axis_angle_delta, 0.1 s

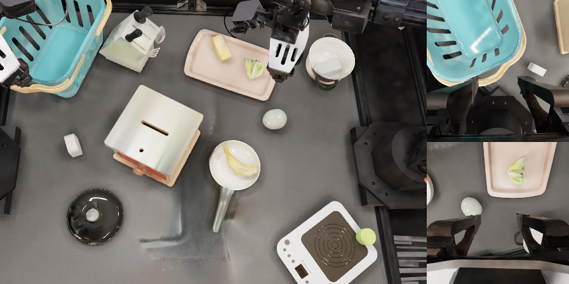R 188 -182 133, -3 -8 -100, 94 -35 0, 51. L 141 330 188, 12 -11 -99, -70 -71 -1, 52. Camera -183 40 781, 30 -10 -95, -4 -99 10

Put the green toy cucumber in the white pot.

right position: -2.6 -1.2 -0.1; rotation: 0.46 -0.07 -0.89 1.1; gripper: 5.2
left position: 0.0 0.0 0.0; rotation: 0.86 0.14 0.50 0.1
